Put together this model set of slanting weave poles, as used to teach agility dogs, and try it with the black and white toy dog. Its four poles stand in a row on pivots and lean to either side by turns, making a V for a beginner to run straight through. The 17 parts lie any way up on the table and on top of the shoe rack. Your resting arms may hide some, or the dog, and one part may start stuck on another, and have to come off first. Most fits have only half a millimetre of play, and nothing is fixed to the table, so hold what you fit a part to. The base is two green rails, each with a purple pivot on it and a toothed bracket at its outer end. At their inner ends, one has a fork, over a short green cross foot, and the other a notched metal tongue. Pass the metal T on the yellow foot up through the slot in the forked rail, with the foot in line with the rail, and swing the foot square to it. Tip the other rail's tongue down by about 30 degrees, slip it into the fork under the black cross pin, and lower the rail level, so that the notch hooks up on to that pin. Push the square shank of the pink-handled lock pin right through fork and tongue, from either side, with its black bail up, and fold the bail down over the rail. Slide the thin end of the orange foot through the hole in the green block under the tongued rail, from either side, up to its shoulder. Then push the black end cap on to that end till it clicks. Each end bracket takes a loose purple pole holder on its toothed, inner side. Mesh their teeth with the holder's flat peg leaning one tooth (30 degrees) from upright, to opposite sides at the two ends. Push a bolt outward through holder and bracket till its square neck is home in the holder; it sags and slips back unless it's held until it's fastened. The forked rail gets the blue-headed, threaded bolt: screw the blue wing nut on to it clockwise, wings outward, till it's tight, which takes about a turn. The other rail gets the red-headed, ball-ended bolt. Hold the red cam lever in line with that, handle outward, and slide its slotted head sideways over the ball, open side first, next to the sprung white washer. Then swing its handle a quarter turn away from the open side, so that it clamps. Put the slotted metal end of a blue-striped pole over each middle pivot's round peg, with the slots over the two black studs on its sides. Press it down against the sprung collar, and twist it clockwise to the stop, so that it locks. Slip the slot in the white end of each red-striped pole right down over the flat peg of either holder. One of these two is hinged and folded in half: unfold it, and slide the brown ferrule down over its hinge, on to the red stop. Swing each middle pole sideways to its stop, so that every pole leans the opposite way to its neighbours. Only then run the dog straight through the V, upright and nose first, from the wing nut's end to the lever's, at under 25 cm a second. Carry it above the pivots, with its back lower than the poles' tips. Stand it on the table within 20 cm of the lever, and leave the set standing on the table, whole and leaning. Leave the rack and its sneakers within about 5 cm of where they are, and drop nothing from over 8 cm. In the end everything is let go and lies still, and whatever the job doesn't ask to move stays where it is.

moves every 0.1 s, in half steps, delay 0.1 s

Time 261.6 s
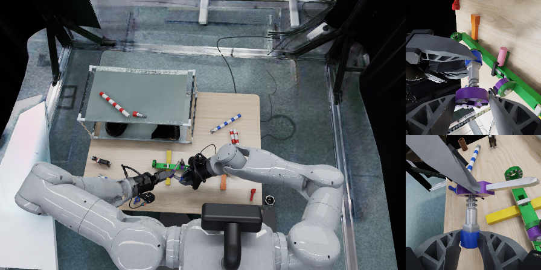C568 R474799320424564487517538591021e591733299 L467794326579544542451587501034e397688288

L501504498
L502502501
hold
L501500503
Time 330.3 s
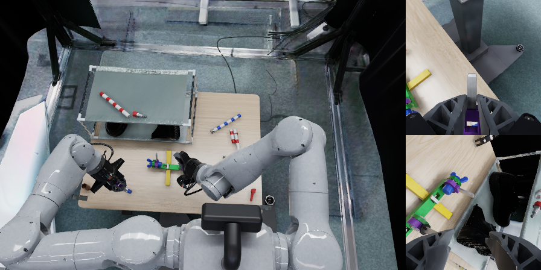C568 R475780338437558551457419540043e562682319 L428779309541586470440501420009e389694256

R579500499542458499506e533486495 L602488536477476483492
R582504501542458499505e532496497 L602496536477476483492
R584508502541460501506 L604500532475476482492
R583508504541460501500 L604502532475476482492
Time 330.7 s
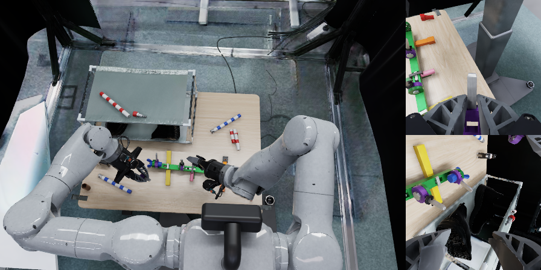C568 R488779336420541543453412498050e567680319 L450776317558574465455493411009e391698269

R581512505542460499500 L604502532475476482492e520540554
R581514505542460499500 L602502531474476484492e522546549
R573516503539462500500 L605504535475474482492
R568520504538466499500 L605506535475474482492
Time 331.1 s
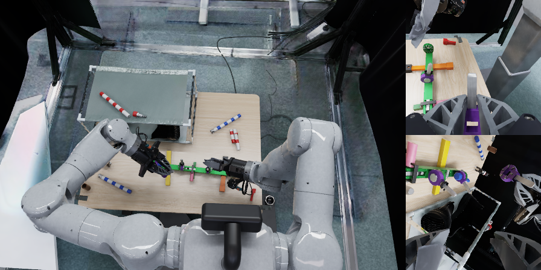C568 R503780336408529528462417459051e570684319 L472776323573559464470480407009e395705281

R560524502535468500500 L597510532477476483492
R556526502533468499500e537542496 L592514529479478484492
R552528501533468499500e542544494 L582520527480480487492
R551526507532472501500 L578522525480480487492
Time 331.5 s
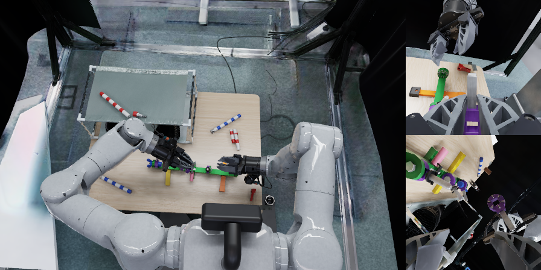C568 R514784335403524511476431432051e574692318 L492778329584544469482468407009e401713289

R545528502530472502500 L574524526480480487492
R545528502528472501500 L573524523481482488492
R539524500524476500500e539538486 L570522524483482488492e536554512
R532522501520480498500e542532483 L566522524483482488492e536556507
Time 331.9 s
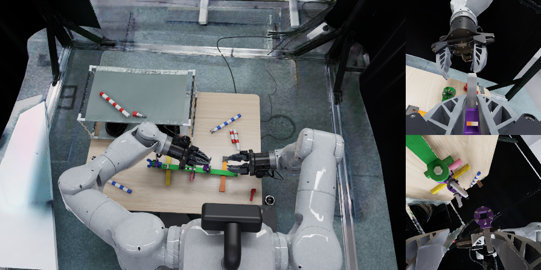C568 R522789334403522494493446416051e579699317 L507783334591532475490457410009e408722294

R516508509513492501500 L556518522485484489492
R504502506 L547516518488488493492
L525508513495492498492
Re513504495 L506504507
